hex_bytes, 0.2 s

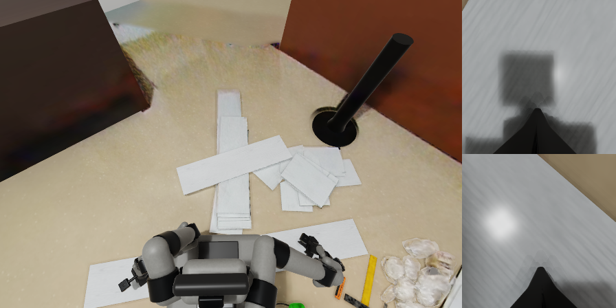R 441 1311 135, -49 79 36, 59 -1 81, 0. L -467 1311 -47, -37 89 -28, -63 -1 78, 0. Camera 1331, 2 87 49, 100 -2 0

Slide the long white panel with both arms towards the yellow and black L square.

7E08297ED7E07F1842FFF7C47D07E57FC7FB80AFFF
